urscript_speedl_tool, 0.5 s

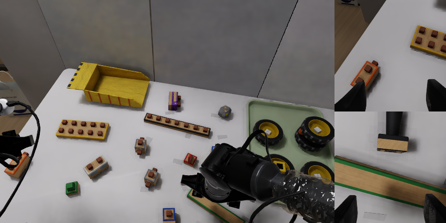R 121 615 224, 12 99 12, 96 -8 -28, 56. L -362 475 291, -20 70 68, 96 0 29, 51. Camera 693, 0 78 62, 100 0 0

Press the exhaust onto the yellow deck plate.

speedl(in_tool([0.027, 0.002, 0.005, 0.05, 0.11, 0.15]), a=5) # right
rq_move(109) # right
speedl(in_tool([0.000, 0.000, 0.000, 0.00, 0.00, 0.00]), a=5) # left
rq_move(125) # left
